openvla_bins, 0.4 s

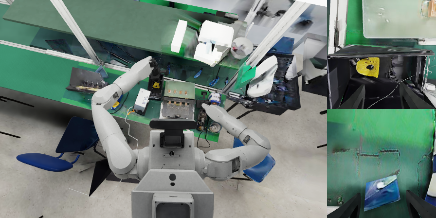R 326 -49 1490, 1 -10 99, 100 7 -1, 58. L -44 -241 1403, 22 43 88, -10 90 -42, 43. Camera 1436, -1 -30 -95

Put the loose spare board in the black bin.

128 130 135 128 128 128 164 128 128 128 128 128 128 126
